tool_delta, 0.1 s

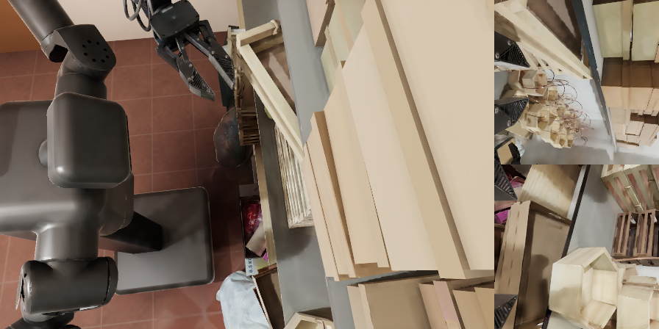R -33 894 -199, 72 57 39, 47 1 -88, 103. L -47 462 308, 59 22 -78, -80 0 -60, 37. Camera 950, 0 94 33, 100 0 0

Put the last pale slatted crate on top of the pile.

L500499501500500500501
